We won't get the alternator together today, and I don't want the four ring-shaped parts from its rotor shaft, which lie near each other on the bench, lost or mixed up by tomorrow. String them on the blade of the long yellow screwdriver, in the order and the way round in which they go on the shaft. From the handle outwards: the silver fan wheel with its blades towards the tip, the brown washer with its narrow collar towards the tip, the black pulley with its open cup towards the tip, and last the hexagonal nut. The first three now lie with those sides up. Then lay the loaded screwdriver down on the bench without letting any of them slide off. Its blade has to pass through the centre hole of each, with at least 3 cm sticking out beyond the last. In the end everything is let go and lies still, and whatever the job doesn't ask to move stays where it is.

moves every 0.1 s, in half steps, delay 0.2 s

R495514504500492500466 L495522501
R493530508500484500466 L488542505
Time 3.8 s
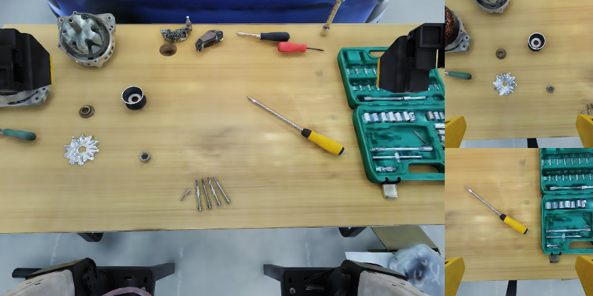C567 R562562302498586551600503498094 L426567305499587550600497508094

R489546512502474501484 L484564504502502501500
R483550513504464500500 L478570501
R480546511506462501500 L479568497506502501500
R481544510507460500500 L480568498507504500500
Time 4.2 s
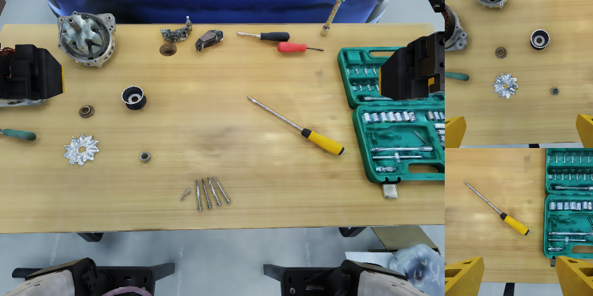C567 R561568304495587549600503505061 L424576307498587548600498508094

R481544510509460501500 L482570499507504500500
R482544511508460502500 L484572500507504500500
R482546511506460501500 L484574500505506499500
R481546512508458502500 L483574502505506499500
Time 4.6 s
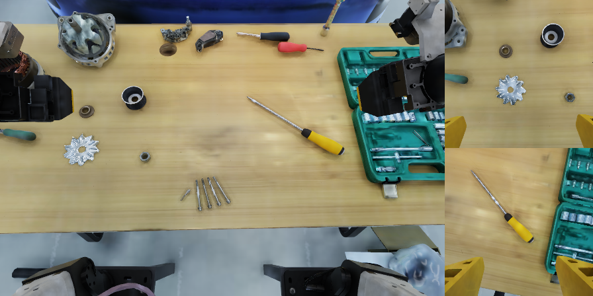C567 R559578306486586548597504523061 L420590308497586550600499509094

R480552514506458501500 L483574502505506499500
R480556514505458503500 L483576502505506499500
R482558515503458502500 L483578502505504499500
R482558515503458502500 L482582503
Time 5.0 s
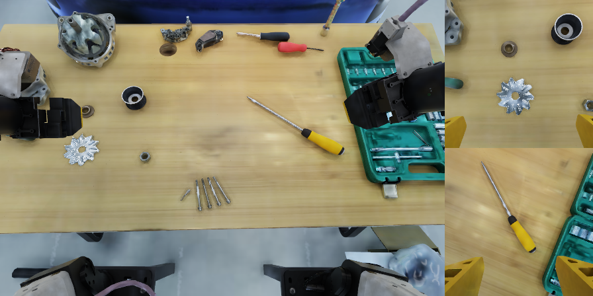C567 R557586307477585547591503540061 L416603309496585552600499508094

R481562517505456503500 L487588502
R480568519505454503500 L491590499499504497500
R483556513504460505500 L498570496499504497500
R480562514504456505500 L500556496499504495500
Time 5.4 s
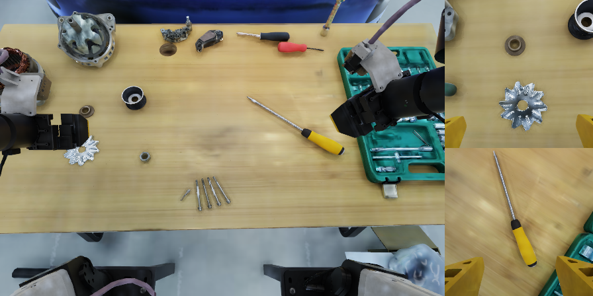C567 R555596310468585542582502558061 L412617310495584555600501508094

R478564518507454504500 L501544498
R483554513505462503500 L503534499
R483552506504468505500 L506520497
R484544507507474504500 L503508499
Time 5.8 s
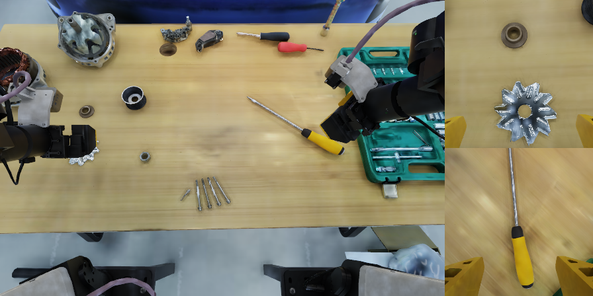C567 R553609312459585533567503574061 L411627310496584553600500507094

R485544505504478505500 L502502501
R486542501501482505500 L502504501
R487534502501484505500 L502504501
R489528503501488505500 L502504501
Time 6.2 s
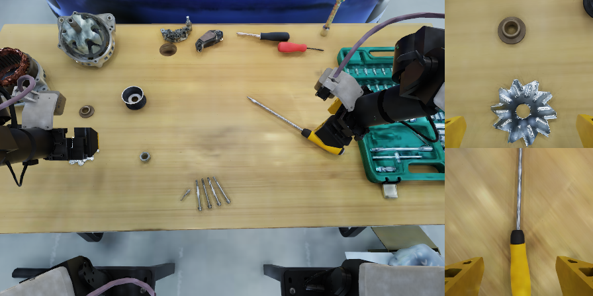C567 R553615313456584531560502580061 L411627310496585553600500507094

R490522501502492504500 L503504499
R490520501502494504500
R491522499501496505500 L503504499
R493522500501496505500
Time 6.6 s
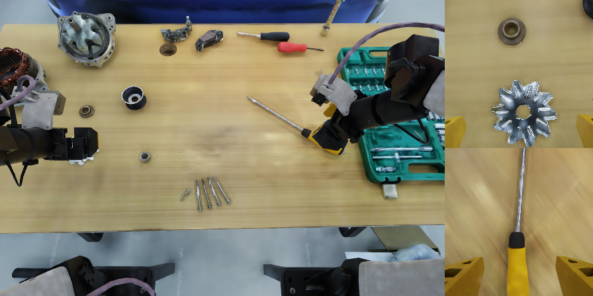C567 R553619313455584530557501582061 L411627310497584554600499507094

R492522498500496504500
R492514498500496504500
R492508498501496505500
R493506500501496505500
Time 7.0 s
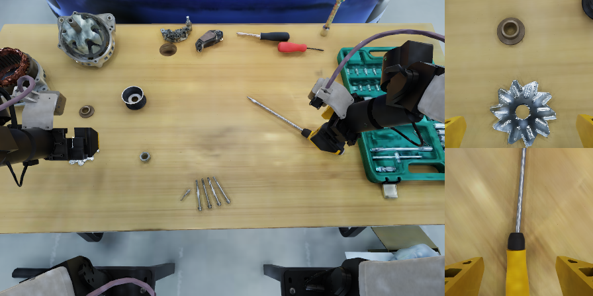C567 R553622313455584530557501582061 L412627310497584554600499507094

R491506499501496505500
R491504499501496505500
R491504499501496505500
R491504499501496505500
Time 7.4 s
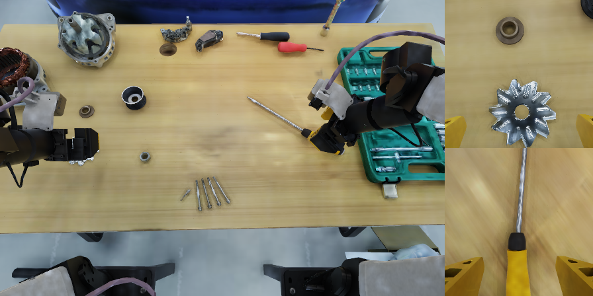C567 R553622313455584530557501582061 L412628310498584554600498506094

R491504499501496505500
R491504499501496505500
R494504499
R496502500
hold
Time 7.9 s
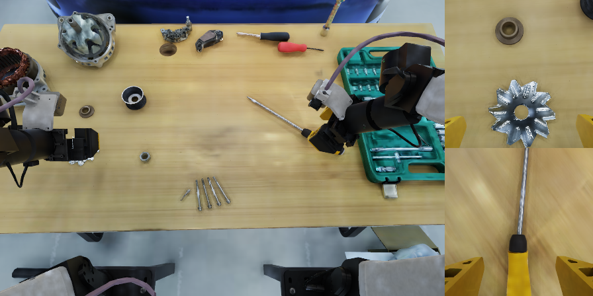C567 R552622313453583530556502583060 L412628310498584554600498506094

hold
hold
hold
R508522498 L498518499501500503500
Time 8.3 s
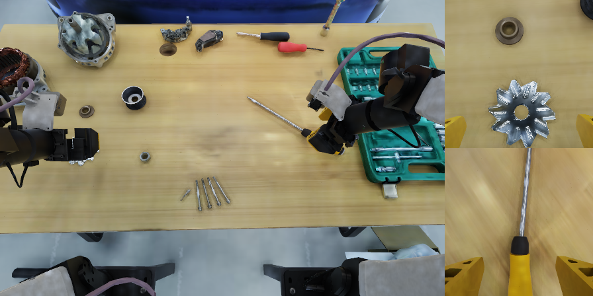C567 R552622313453583530556502583060 L412628310498584554600498506094

R518542497498502499500 L497538498
R516560493 L500554493496500502500
R513564494 L501558491494498503500
R507550495 L500546493
R508538493 L499534495
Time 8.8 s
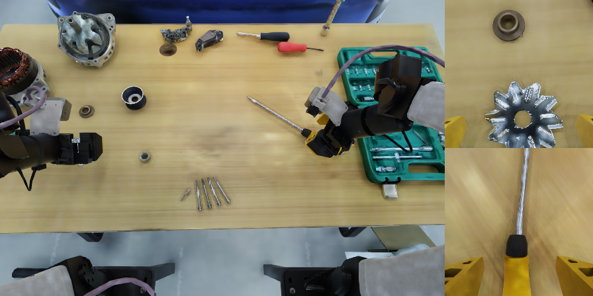C567 R553631314453583530555502583061 L412635310497583555600499506094

R508518498 L498518496
R509512496 L498508499
R508512493497504498460 L499506497496500502468
R508512493497504498460 L500506496496500502468
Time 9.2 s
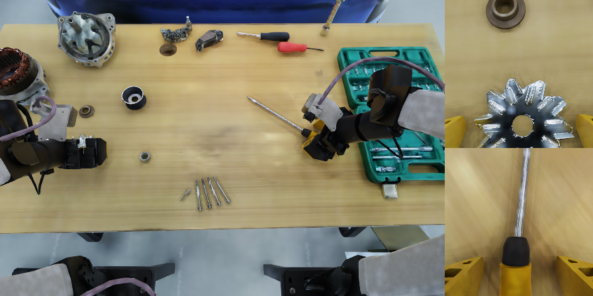C567 R553634314452582530555502583060 L411638310497583555600499506094

R511512493496504495461 L500506496496500502485
R513512494496504495478 L499506495496498502486
R513512494496504495479 L499506495496498502486
R513512494496504495479 L499506495496498502486
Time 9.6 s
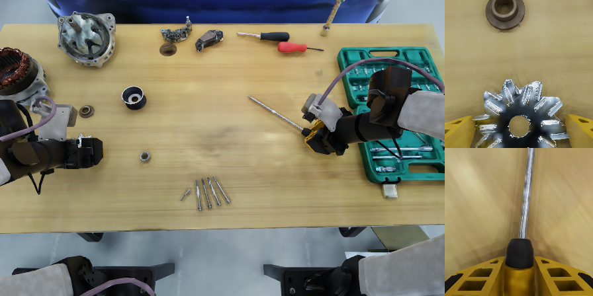C567 R552634314450581531555502583022 L411638310497583555600499506076

R513512494496504495490 L499506495
R509478492498502499490 L500470496497500501490
R502442492501500503490 L505434496498500499490
R500402500505494507490 L513394505500500493490
R497364521517486510490 L516364528506500490490
R493362553529472510490 L530374552512500479490
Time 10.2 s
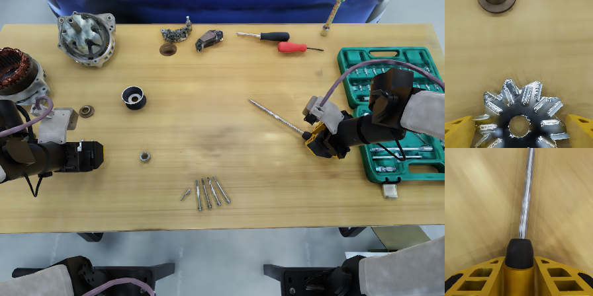C567 R552632309449582525555509583022 L414637305501588548600496507076

R483378562532462512490 L552402555512500468490
R474402557530454512490 L574432547504502456490
R468422548522450515490 L582446542499502449490
R464430546520448514490 L584448543498500448490
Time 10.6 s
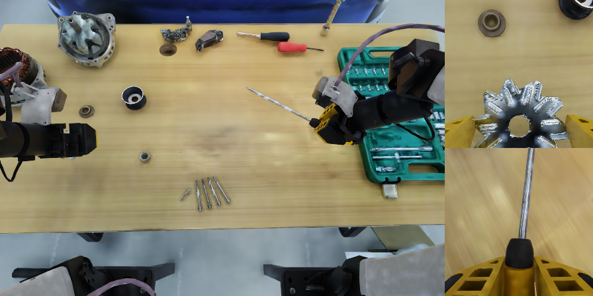C567 R552616313441579520543509590022 L420623308512588545598483507076

R461428549523446513490 L586446542499500446490
R459430548524446514490 L588442543499500446490
R460434546523446516490 L589442542497500445490
R467470537523460513490 L590442540496500442490
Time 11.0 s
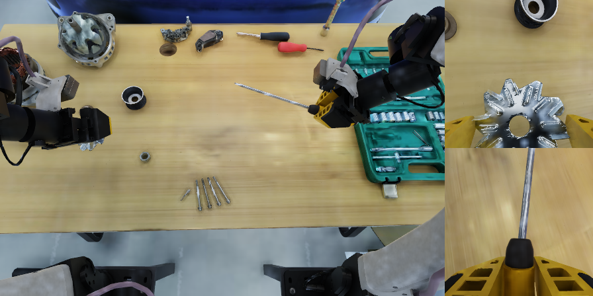C567 R550610317434575506522511597022 L431621311531586540592463509076

R473504531522472510490 L589442537496500442490
R480518519517482507490 L590440536494500441490
R481522512510490506490 L590438536494500441490
R482508503506494506490 L592436537493500440490
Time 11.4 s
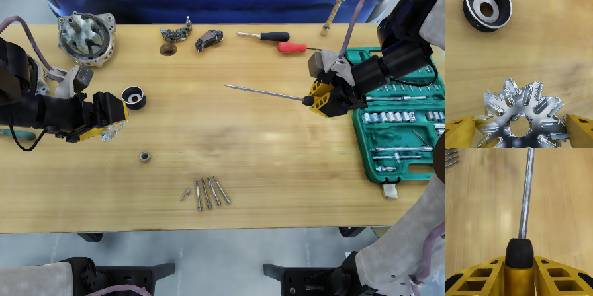C567 R548611322431572498503506600022 L445617315554577534578439513076

R481496501503496506490 L591434534491500439490
R480486502503496506490 L591434534491500439490
R482486503505496507490 L589432535493500440490
R482486503503496506490 L590430533491502439490
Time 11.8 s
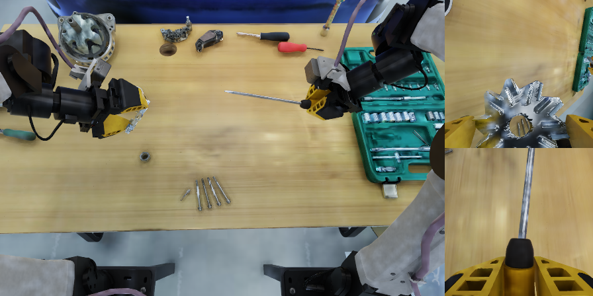C567 R548614322431572497501505600022 L458614318572563529560422519076

R482486503503498506490 L588432527487502437490
R481486505503498506490 L588434523484502435490
R482484503503498506490 L588438511475504435490
R482484503503498506490 L589450498464506434490
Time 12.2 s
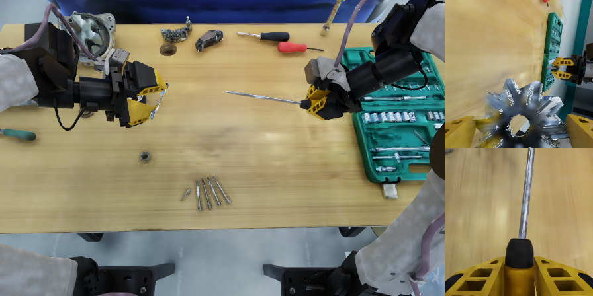C567 R548614322431572497501504600022 L470608325584546531543411516076

R482484503503498506490 L584456490456510436490
R482484503503498506490 L561472477445510450490
R482484503503498506490 L547504462432514466490
R484486504504498505490 L539516465445514480490
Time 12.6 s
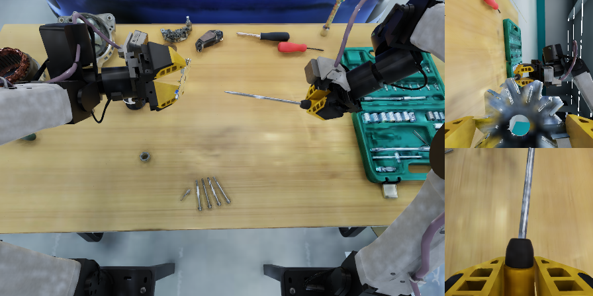C567 R548614322431572497501504600022 L483599330593518531516402508076

R488488505 L538516469462516485490
R495490504 L534512473475514488490
R498490503 L525506480482512492490
R499490502 L521508480482510495490
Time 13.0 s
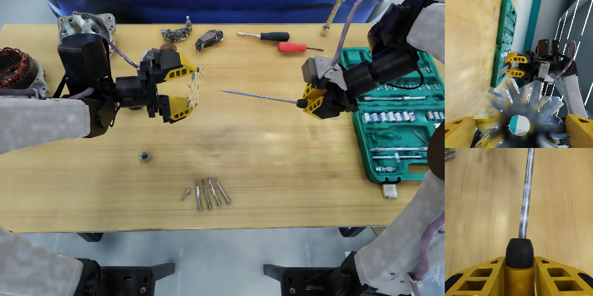C567 R546613322429571497499504600022 L489603326596514524507404529076

R499490502 L520504481489510496490
R499490502 L518506480490512497490
R499492502 L518508480490512497490
R501490503 L518508480493512496490
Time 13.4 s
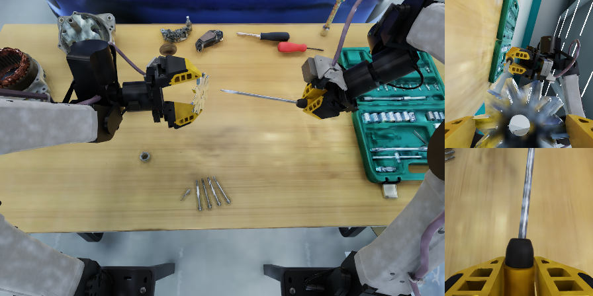C567 R546613322429570497499504600022 L491605324597514521505407535076

R499492502 L517506482495510497490
R501492503 L515500486495510497490
R501492503 L511496488497508498490
R499492502 L510494490499508497490
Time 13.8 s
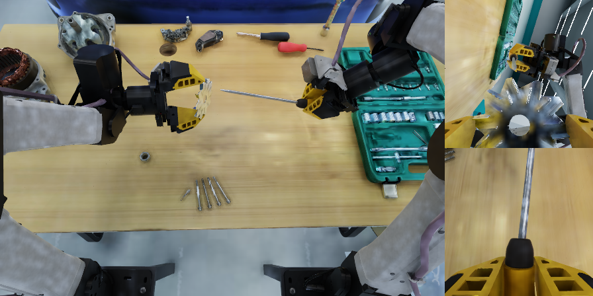C567 R546613322429570497499504600022 L493607323597514519506408538076

R501492503 L510494490499508497490
R501492503 L510494490499508497490
R499492502 L510494490499508497490
R501492503 L510494490499508497490
R499492502 L510494490497508498490
R501492503 L510494490497508498490
R501492503 L507494492499506497490
R499492502 L505492496
R501492503 L505494496
